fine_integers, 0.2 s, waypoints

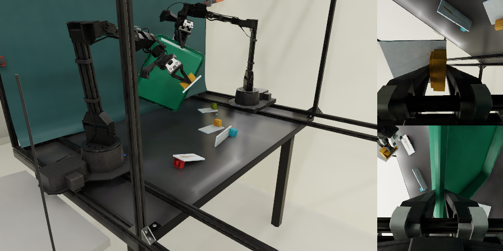R 191 -128 361, -31 51 -80, 80 -32 -51, 10. L -35 88 260, -63 -32 -71, 65 -71 -25, 22. Camera -745 899 493, 61 -71 -36, -76 -65 0
19071,-12838,36094,-21419,-12903,-49,960,-3484,8792,25955,26177,11699,-11843,2183

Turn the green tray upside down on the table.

18789,-11426,36427,-21208,-8329,-633,0,-3484,8793,25953,26183,11704,-11860,0
